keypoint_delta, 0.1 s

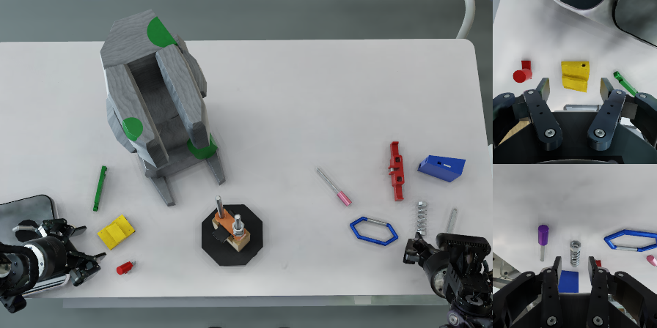R 376 1127 162, 6 82 57, -99 0 11, 41. L -317 1123 153, 39 87 31, -63 0 78, 66. Camera 1183, 0 96 28, 100 0 0

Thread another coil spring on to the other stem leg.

R500516510504499500495499501 L500500500497500503503500496
